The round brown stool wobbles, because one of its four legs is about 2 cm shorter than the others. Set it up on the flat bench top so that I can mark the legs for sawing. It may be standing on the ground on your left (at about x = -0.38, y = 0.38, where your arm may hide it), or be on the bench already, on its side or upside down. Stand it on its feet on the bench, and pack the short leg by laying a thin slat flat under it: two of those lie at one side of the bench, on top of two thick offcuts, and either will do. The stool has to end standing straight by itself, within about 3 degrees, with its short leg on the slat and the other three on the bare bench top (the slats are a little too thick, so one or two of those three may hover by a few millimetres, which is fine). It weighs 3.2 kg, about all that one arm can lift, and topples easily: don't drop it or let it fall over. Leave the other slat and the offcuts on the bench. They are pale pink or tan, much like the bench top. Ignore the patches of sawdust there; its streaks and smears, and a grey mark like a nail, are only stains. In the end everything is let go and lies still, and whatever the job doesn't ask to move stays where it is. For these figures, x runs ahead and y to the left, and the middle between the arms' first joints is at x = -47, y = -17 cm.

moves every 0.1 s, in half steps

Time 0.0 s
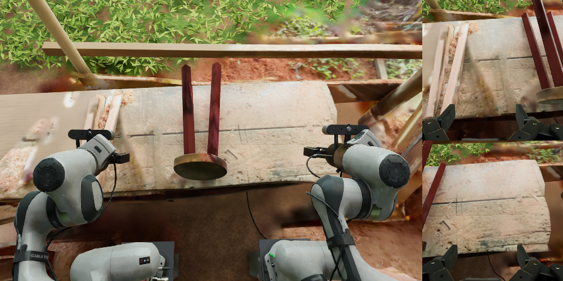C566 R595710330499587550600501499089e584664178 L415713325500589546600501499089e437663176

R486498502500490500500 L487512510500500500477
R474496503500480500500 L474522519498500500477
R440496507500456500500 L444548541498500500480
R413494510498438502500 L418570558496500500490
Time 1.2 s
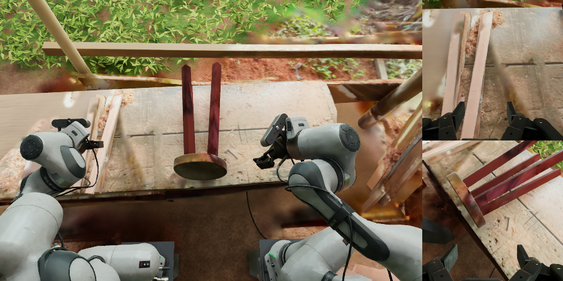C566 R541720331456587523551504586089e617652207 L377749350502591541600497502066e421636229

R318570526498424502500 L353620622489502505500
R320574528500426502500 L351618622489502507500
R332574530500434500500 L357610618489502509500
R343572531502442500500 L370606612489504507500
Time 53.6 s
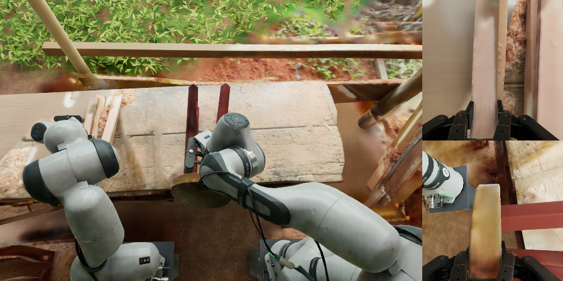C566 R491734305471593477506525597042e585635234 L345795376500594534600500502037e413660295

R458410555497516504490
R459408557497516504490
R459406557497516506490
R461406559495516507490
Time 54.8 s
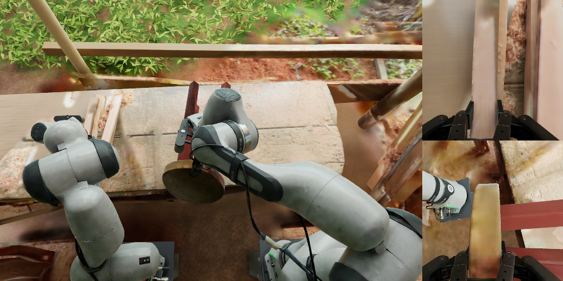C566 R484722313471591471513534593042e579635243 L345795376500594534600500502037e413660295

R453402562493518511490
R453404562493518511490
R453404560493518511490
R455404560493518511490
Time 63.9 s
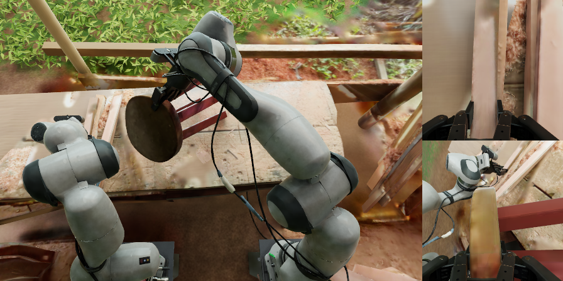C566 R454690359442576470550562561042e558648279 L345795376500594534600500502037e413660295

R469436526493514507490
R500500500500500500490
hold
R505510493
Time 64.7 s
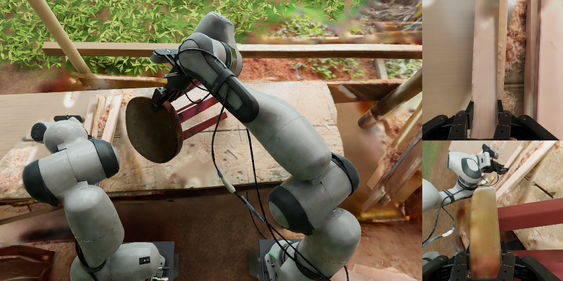C566 R455691358442576470549562561042e558648278 L345795376500594534600500502037e413660295

R501506506
R501506506
R501506506
R499502510
R498500514498506500490
R494496519498506500490
R493494523498508502490
R491490527496508502490
R490488531496510502490
R486484536496510502490
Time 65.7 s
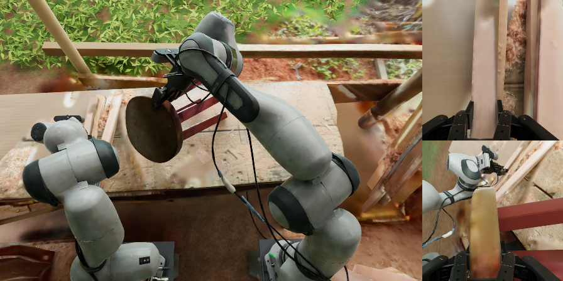C566 R455690358441575471550562561042e558648278 L345795376500594534600500502037e413660295

R485480540494512503490
R481476545495512505490
R476474549495512505490
R474470551495512505490
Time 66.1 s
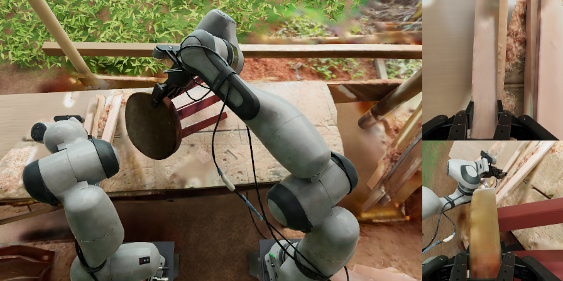C566 R454689362440575472551563558042e558649280 L345795376500594534600500502037e413660295

R472468552495512505490
R472464550497510506490
R472462550497510506490
R471458548497510508490
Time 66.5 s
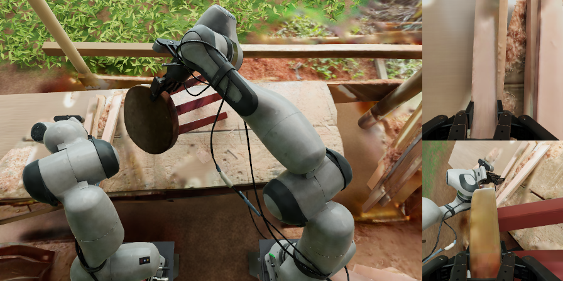C566 R453688367438574474553565554042e556651283 L345795376500594534600500502037e413660295

R469456546499508508490
R469454546499508510490
R467450544499508510490
R465448544501510510490
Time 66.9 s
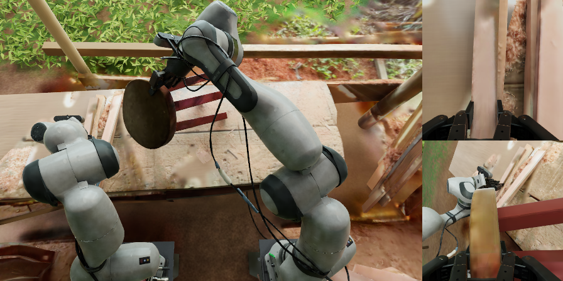C566 R452686371435572476555566551042e555654286 L345795376500594534600500502037e413660295

R465446544501510512490
R463446545503510512490
R463444547503512512490
R462442549504514514490
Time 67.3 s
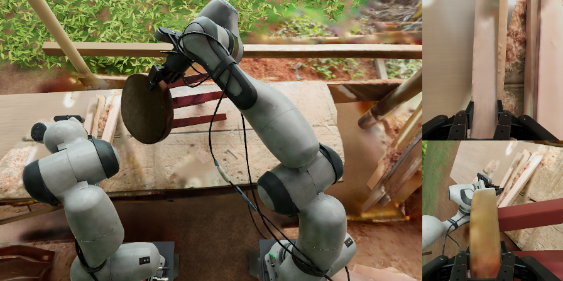C566 R450684375433571478556568547042e554656288 L345795376500594534600500502037e413660295

R462440549504516514490
R462438551504516514490
R462436549504518514490
R464434549504518516490
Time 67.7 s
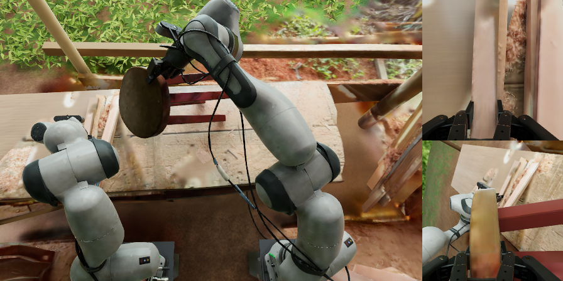C566 R449683380430569482558569542042e554657290 L345795376500594534600500502037e413660295

R463434547506520515490
R465434544506520515490
R467432540506520515490
R466432536504520516490
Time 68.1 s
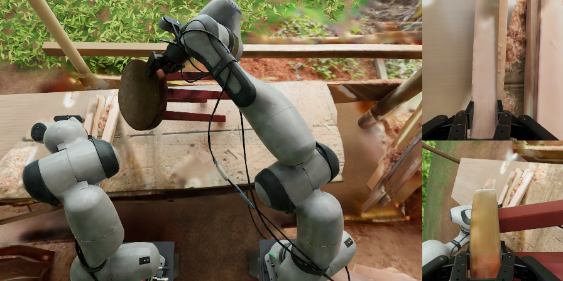C566 R448681386427568489560570537042e554658290 L345795376500594534600500502037e413660295

R466432532504518518490
R465430528506518517490
R463430527506518517490
R462430523506518517490
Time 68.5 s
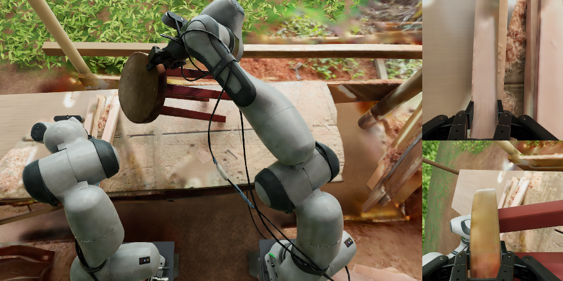C566 R449680392426567496562571532042e554658290 L345795376500594534600500502037e413660295

R462428521506518519490
R464428520504518520490
R466428518504520520490
R466428518505520522490
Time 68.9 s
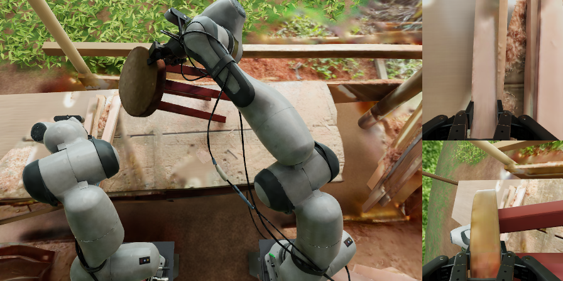C566 R449680397424565504564572527042e553658290 L345795376500594534600500502037e413660295

R466430516505518522490
R468430516503518522490
R500500500500500500490
R500500500
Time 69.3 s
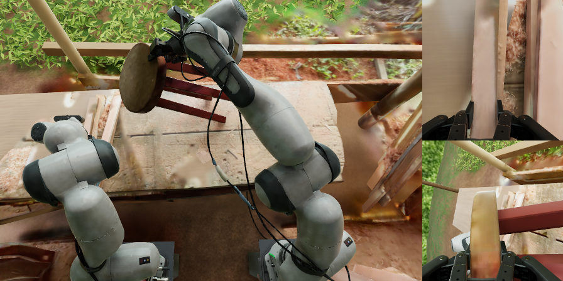C566 R449679400424564508564573523042e553657289 L345795376500594534600500502037e413660295

R496502484
R496502484
R496502484e501492492
R496502484
R496502486
R496502486
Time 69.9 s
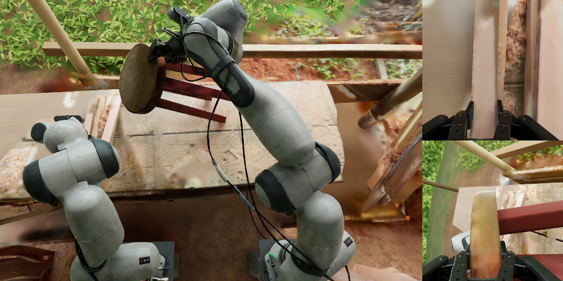C566 R449679399424564507564573524042e554657289 L345795376500594534600500502037e413660295

R497500488
R497500488
R497500492
R500500496
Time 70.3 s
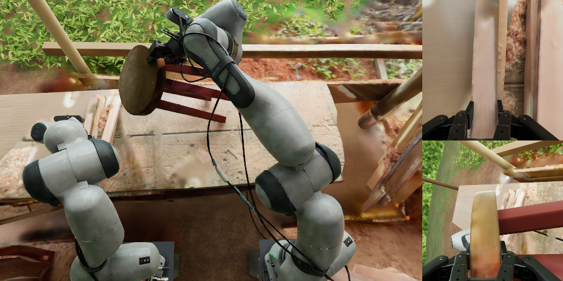C566 R449680398424565506564573525042e554657289 L345795376500594534600500502037e413660295

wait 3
R501496506498504502490
R501494512
R504492516498506502490
R505492522498508502490
R505490526497508504490
R506488530497510504490
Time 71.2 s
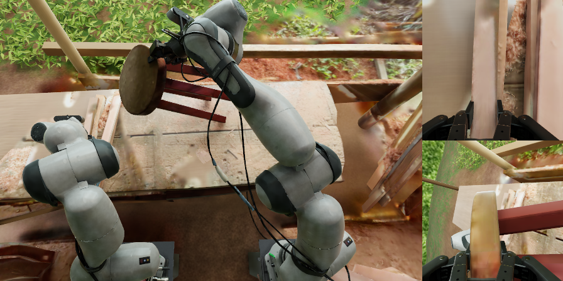C566 R449679398424564506564573525042e554657289 L345795376500594534600500502037e413660295

R506486534497510504490
R505486540497512504490
R505484546497512504490
R504482552497512506490
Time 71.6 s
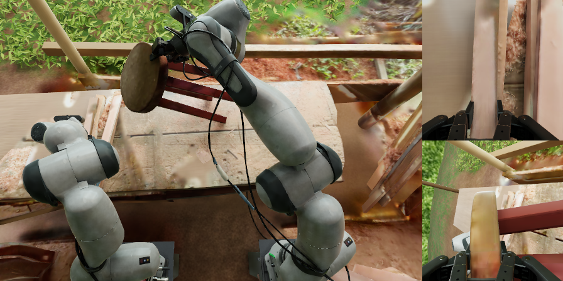C566 R451678401423564508564574522042e554657289 L345795376500594534600500502037e413660295

R505480556497512506490
R503478558497512506490
R503478556499510508490
R504476554499510508490
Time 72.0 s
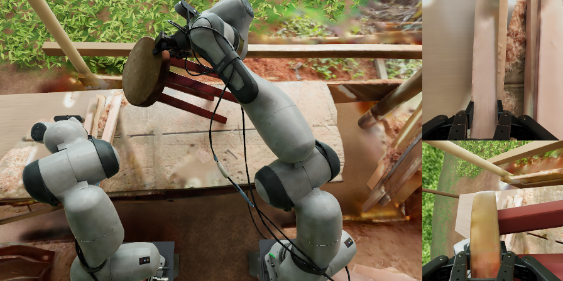C566 R453677406423563511564575518042e554659292 L345795376500594534600500502037e413660295

R504474552501508508490
R504474552501508508490
R504472552503508508490
R504472552503508508490
